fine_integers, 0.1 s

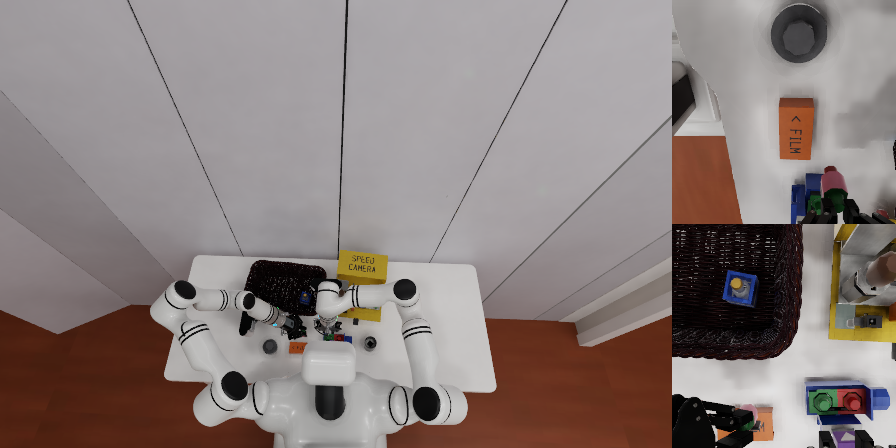R 259 18 149, 0 0 -100, -2 -100 0, 23. L 263 110 113, -1 -50 -87, 100 -1 -1, 12. Camera -96 -8 1435, 52 1 -85, 4 -100 1
25923,1769,14948,-31408,295,22,2262,26267,10956,11256,19414,19224,-5267,1235

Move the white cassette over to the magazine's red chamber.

25942,1695,14354,-31420,302,25,2365,26267,10956,11256,19414,19224,-5267,0
